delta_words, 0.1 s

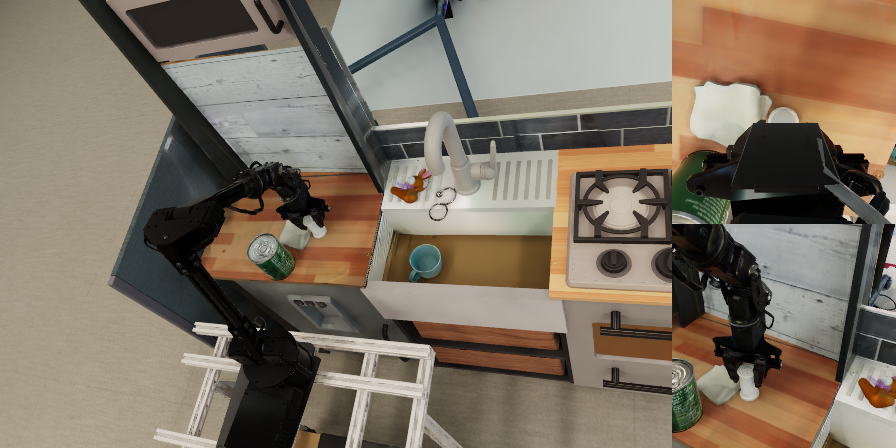R -392 818 603, 1 100 0, 100 -1 -7, 28. Camera 860, -32 77 55, 92 38 0

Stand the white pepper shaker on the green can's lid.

R close 6
